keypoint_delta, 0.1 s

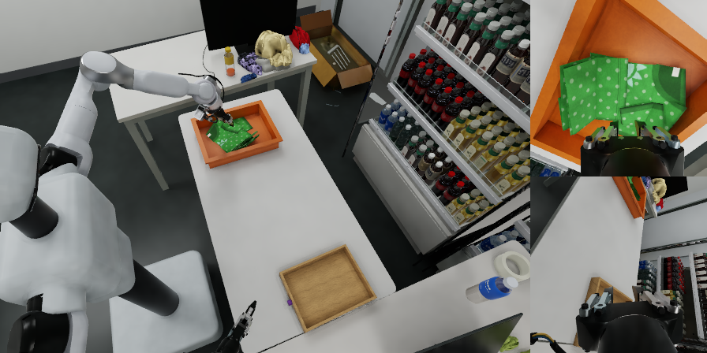R -38 911 145, 38 50 78, 37 -85 36, 33. L -167 1031 969, 28 91 30, -82 6 57, 28. Camera 1131, 0 84 55, 100 0 0

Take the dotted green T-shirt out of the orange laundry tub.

R500500500502496501498504498 L506527493506499500494503499
